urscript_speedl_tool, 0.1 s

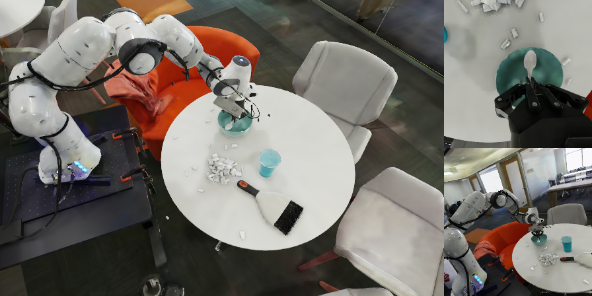R 76 997 846, -2 100 -2, -82 -1 58, 9. Camera 1062, 1 83 56, 100 -2 0

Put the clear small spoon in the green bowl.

speedl(in_tool([0.000, 0.000, 0.000, 0.00, 0.00, 0.00]), a=5)
rq_move(254)
